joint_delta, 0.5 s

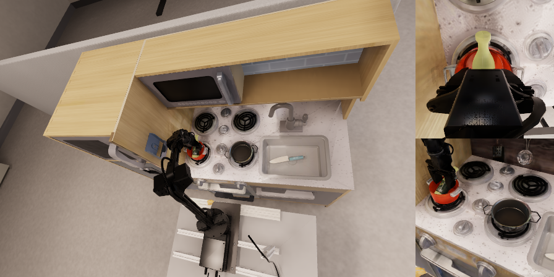R joints 28 15 17 -1 53 31, 295 150 139, 5 1 -100, -8 -100 -1, 43. Camera 5 -249 940, 36 37 -86, 16 -93 -33

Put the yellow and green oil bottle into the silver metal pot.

R503525507500470503474
